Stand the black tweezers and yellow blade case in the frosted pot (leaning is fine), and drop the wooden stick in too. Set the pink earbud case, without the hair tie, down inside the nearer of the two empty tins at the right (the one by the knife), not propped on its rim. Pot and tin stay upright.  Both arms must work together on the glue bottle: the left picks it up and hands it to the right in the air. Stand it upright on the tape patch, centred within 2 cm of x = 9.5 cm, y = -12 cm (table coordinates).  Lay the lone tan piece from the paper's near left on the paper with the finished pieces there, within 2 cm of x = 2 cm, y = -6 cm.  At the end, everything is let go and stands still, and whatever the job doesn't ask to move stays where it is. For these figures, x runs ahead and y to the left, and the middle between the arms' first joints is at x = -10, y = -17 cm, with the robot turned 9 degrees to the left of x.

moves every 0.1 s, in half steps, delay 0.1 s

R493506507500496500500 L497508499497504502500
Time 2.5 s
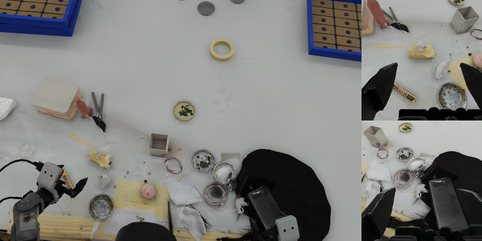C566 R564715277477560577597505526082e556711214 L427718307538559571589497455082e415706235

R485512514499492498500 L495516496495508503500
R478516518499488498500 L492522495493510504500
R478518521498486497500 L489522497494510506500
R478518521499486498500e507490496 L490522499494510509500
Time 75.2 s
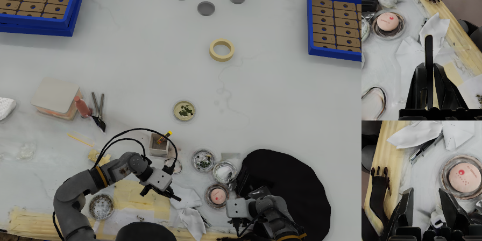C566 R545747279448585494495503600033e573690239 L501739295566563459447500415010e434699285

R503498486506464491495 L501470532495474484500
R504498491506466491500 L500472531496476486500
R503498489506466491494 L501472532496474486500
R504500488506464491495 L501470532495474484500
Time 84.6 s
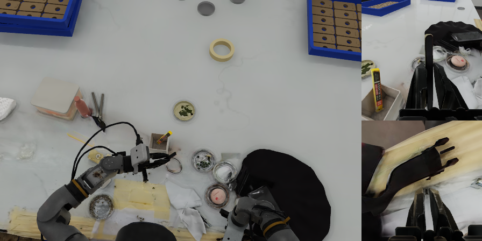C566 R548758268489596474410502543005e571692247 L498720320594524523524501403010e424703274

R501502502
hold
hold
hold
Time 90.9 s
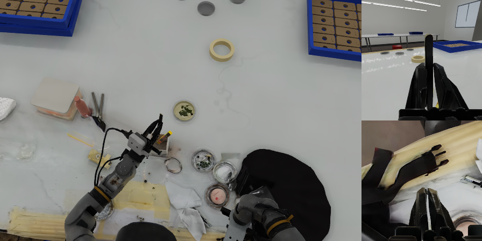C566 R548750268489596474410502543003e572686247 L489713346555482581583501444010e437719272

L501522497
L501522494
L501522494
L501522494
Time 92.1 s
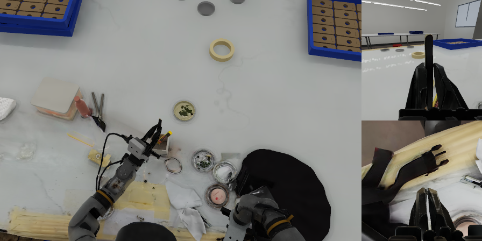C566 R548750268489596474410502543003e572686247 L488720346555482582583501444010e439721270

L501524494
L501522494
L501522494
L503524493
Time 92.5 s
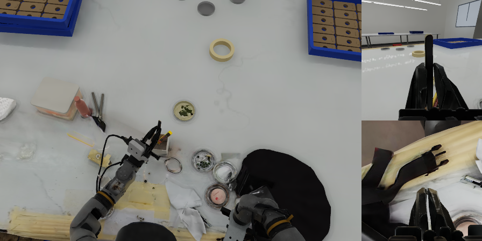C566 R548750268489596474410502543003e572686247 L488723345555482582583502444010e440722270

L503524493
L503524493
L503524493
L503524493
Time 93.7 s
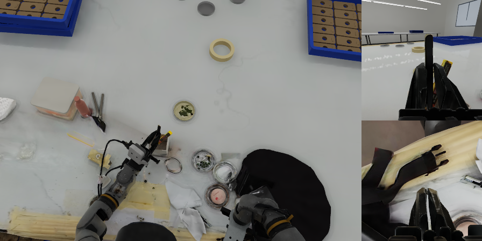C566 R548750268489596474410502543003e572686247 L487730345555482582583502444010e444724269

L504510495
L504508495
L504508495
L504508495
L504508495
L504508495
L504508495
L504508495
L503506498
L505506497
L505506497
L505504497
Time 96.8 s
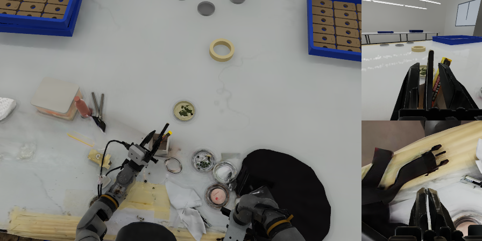C566 R548750268489596474410502543003e572686247 L487731344555482581583501444023e443724268

R494500501 L490490483497500502500
R490498504 L486484478495500503500
R488498503 L489480479494500501500
R485498502 L491480477494500501500
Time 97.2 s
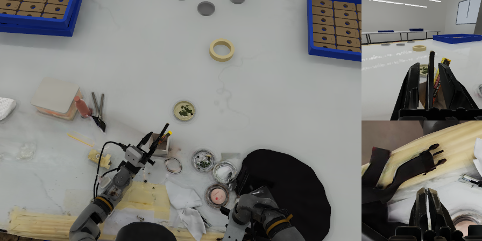C566 R547750269489596475410501543003e572686247 L485729342555484582583503444023e439723266

R485498502 L489480479493500500500
R485498502498502504500 L486480478494498501500
R487498501 L485480479494498501500
R490498499 L489486486
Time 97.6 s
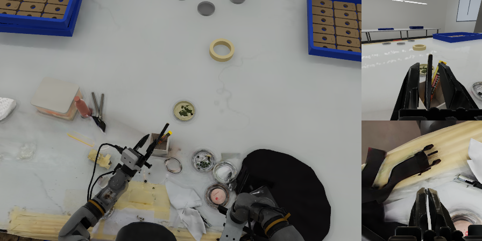C566 R545750269489596474410501544003e572687248 L482725338556487582583503444023e433721263

R485498502498504501500 L487486487
R477496505 L482486485494498499500
R471496506497504502500e497498518 L475484482494498501500
R470496504495504503500e495498519 L477480481494498501500
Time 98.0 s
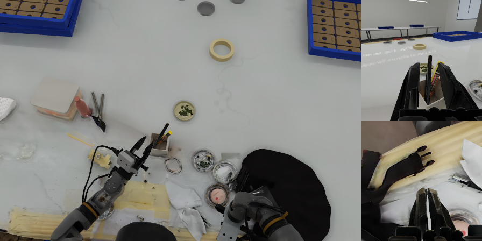C566 R543749270488596474411501545003e572687249 L480723335555489583583503444023e428719261

R471496499493506504500 L477480481494498501500
R470498497493506504500 L477480481494498501500
R469496503495504503500 L475482482494498501500
R470496504495504503500 L475482482494498501500
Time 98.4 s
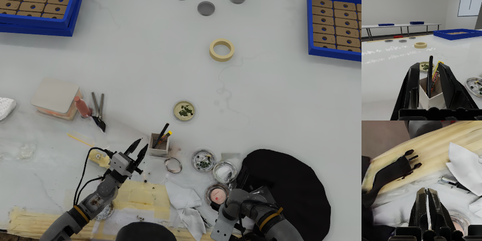C566 R539749271486595473412501547003e571687252 L476720332555493583583503445023e423715258

R478496502 L480486487
R475496501497504502500 L480488487496500500507
R469496503497504502500e494496520 L476490484494500501507
R462496503495506503500e491498524 L472490482494500501500
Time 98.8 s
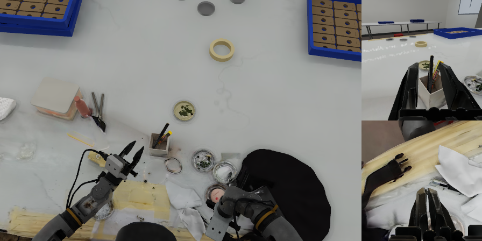C566 R535748272485595471413501549003e570689254 L473718329555496583583502445028e419711256

R462498500493508504500 L474486481494500501500e480476475
R460502496491508505500 L474486481
R461498501495508503500 L472484482495500503500
R462496503497506502500 L472484482
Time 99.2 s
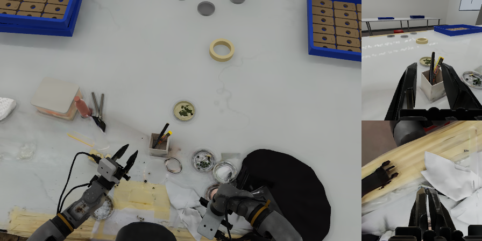C566 R529748273483594470415501552003e569689258 L468716326555500583583502445030e416707252

R462496503497508502500 L472482482497500502500
R471496502497504502500e491496520 L480486487
R471498499497506502500e489494521 L480490487496500500509
R468500498497506502500 L476494484496502500509
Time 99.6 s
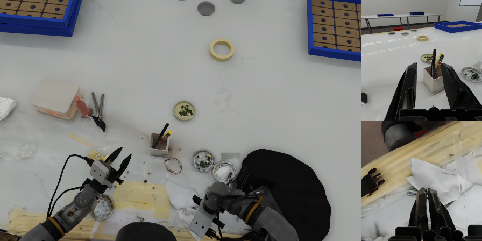C566 R524747274481593469417502555003e567691261 L464715323556503583583502444032e413700249

R462502495495508503500 L471498483495502503505
R460500499498506504500 L471494483497502502500
R462500500498506504500 L471494483497502502500
R461498501498506501500 L471494483497502502500
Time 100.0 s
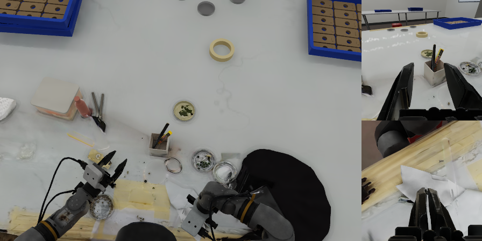C566 R518748274479593468419502559003e565692264 L460715319557507582582502443038e411694247

R461498501498506501500 L472492485497502502500
R461498501498508501500 L468492487497500502500
R472500501498506501500e487496517 L474494492
R472498501499504503500e487496520 L475496494499500503509
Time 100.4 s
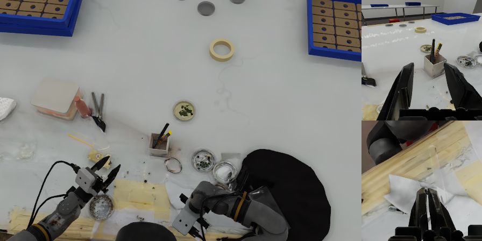C566 R512748274478592469422502562003e562694267 L456715315559511580581501441038e410686246

R470500497498504501500 L473502491498502504509
R462502495498506501500 L468510487494502506506
R460502499500506500500 L468506489498502504500
R462500500501506502500 L469504491498502504500e502484496
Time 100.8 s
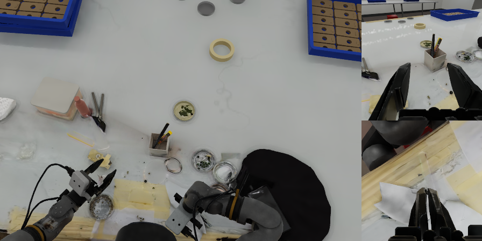C566 R507748274477592469424502565003e559694270 L452717312560515578579501439047e410681246

R462500500501506502500 L468506489499502506500e501490490
R462500500501506502500 L468504489499502506500
R461500501502506499500 L470502493500502504500
R472500501 L475500497
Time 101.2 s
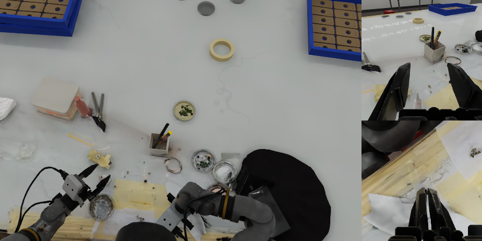C566 R501749274475592470426502568003e555696273 L448719309562518576577501437048e411679245

R472500501502504499500 L474510495498500504500
R469500500503506501500 L473520491494502506500
R461500501503506501500 L468526487493502507500
R463502501504506500500 L466530486493502507500
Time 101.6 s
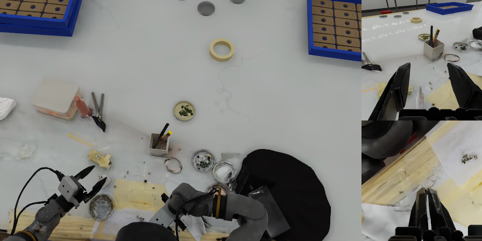C566 R497749274475592471429503570003e551698275 L446719307564519574575502434048e410679243

R462502503503506498500 L466532486491502505500
R465504505503506498500 L466532486491502505500
R464502506505506497500 L465536482490500506500
R465502505506506499500 L464536480490500506500
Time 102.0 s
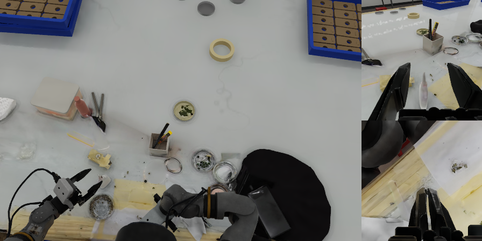C566 R490750274475593472432503573003e546700277 L442722306567522571573502431048e410680243

R473500505504504500500 L472528485491500505500
R474502507504506500500 L475530487490502506500
R471502506506504499500 L478534490490502506500
R468502506508504498500 L475538490490502506500
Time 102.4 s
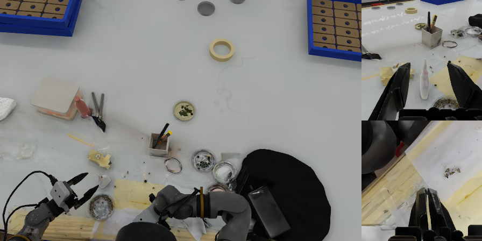C566 R486751274475593474435504575003e541701279 L439725304568524569570502429048e410682242

R470502504508504498500 L477540486488502507500
R474502507506506499500 L481540484487504510500
R475502506506504499500 L480536487489502509500
R476500507506504499500 L481532488493502507500
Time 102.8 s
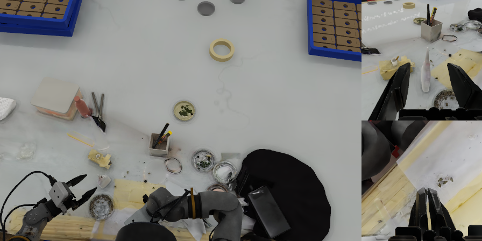C566 R482752273476594476437504577003e536703280 L437729303570527566568502427048e410686241

R478500506506502499500 L481530488491502505500
R478500506506502501500 L482528490491502505500
R480500505506502501500 L482526490490500506500
R480498505506502501500 L485524491491500505500
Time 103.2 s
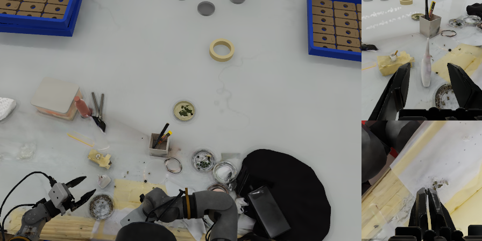C566 R479753274477595478439504579003e533703280 L436732302571529564567502425048e410689240

R486498504 L486520492493500504500
R486498504507500500500 L488518496493500504500
R485498502507500500500 L490518495491500505500
R484498505506500499500 L491518496493500507500
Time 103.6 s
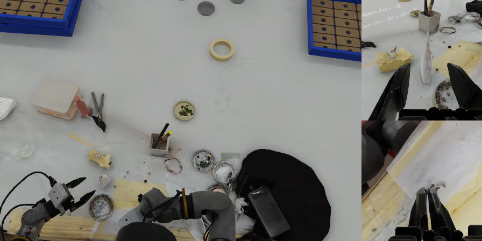C566 R478753274477595479440504580003e531703280 L436734302572531563565501424048e410690240

R484498505 L491518496494500506500
R484500505506500501500 L492518498494500506500
R486500504506502501500 L491520496493498504500
R485500502506502501500 L491520496493500504500
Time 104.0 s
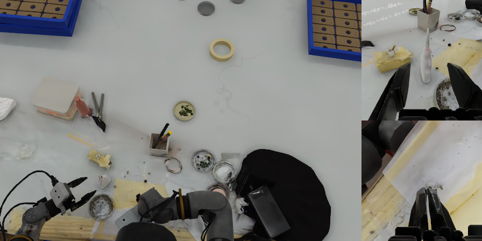C566 R476754275478596480441504581003e529704280 L436735302572532561564502423048e410691241

R485500502 L491520496493500504500
R485500502504500500500 L491518496493500504500
R485500502506500499500 L491518496493500504500
R485498502506502499500 L491518496493498504500
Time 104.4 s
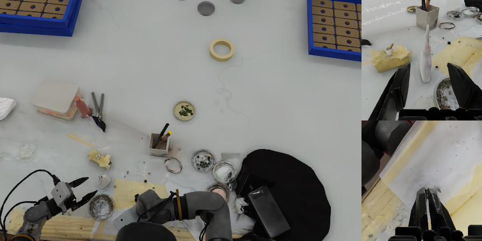C566 R475754274479596481443504582003e527704280 L437737303573533560563501422048e410692241

R488498503 L491516496494498506500
R490498504 L490514495494498506500
R490496504 L489510497495498503500
R489496502 L489508497495496503500
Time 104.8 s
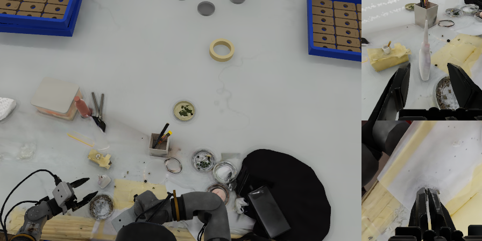C566 R474755275480596482444504583003e526704280 L437738302573534558562501421048e410693241

R491494501 L489508497495496503500
R491494501 L488510496495496503500
R491494501 L487508498
R491494501 L487508498
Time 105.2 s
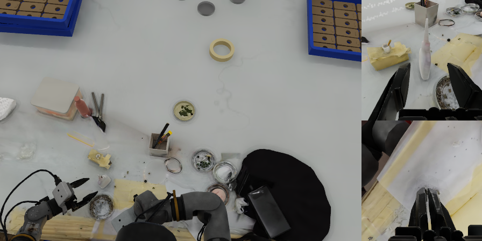C566 R474755275480596482444504583003e526704280 L437738302573535558562501422048e410693241

R491494501 L489508497
R491494501504496502500 L489508497
R491494501504496502500 L489508497
R491494501 L489508497
R491496501505498504500 L489508497
R491496501505498504500 L489508497
R493496500 L491506496
R496496500 L493504497
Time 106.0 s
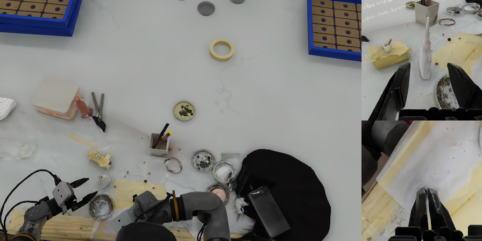C566 R474755275480596483444502583003e525704280 L436739302573536559562501422048e410693241

R496496500
R496498500
R496498500
R496498500
R496498500
R496498500
R496498500
hold
